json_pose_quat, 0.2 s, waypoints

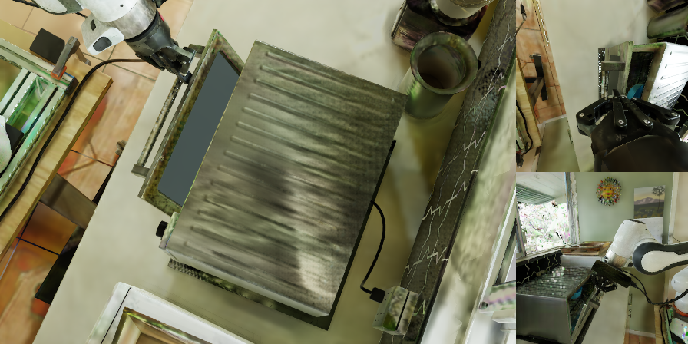R 414 288 232, 46 -1 -89, 88 11 46, 0. Camera 755 -52 1372, -12 21 -97, 88 48 0
{"arm": {"position": [0.414, 0.288, 0.232], "rotation": [0.181, 0.649, 0.723, 0.155], "gripper": 0.000}}

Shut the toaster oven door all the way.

{"arm": {"position": [0.458, 0.300, 0.248], "rotation": [0.131, 0.649, 0.738, 0.129]}}
